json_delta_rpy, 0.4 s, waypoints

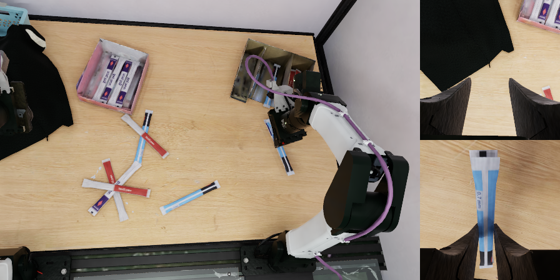R 316 -341 58, 21 5 -98, 26 -96 1, 17. L 324 305 203, 74 0 -67, 0 -100 0, 47. Camera 2 0 853, 37 -16 -92, -6 -99 15

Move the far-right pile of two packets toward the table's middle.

{"right": {"position": {"x": -5.3, "y": 1.2, "z": -41.1}, "rotation": {"roll": 0.0, "pitch": 2.2, "yaw": 0.0}, "grip": 0.02}, "left": {"position": {"x": 1.4, "y": 0.0, "z": 3.9}, "rotation": {"roll": 0.0, "pitch": -0.7, "yaw": 0.2}}}
